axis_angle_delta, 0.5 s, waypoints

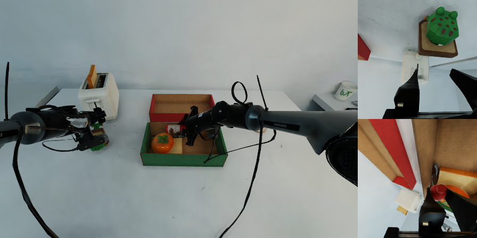R 419 9 85, 44 52 -73, -89 16 -43, 32. L 419 357 126, 69 34 -64, -47 88 -3, 77. Camera 15 32 512, 73 -2 -68, -1 -100 2

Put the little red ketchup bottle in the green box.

right position: 0.0 -0.1 -0.4; rotation: -0.04 0.84 -0.55 0.3; gripper: 2.6
left position: 0.0 0.1 0.0; rotation: -0.06 -0.07 1.00 0.3; gripper: 7.8
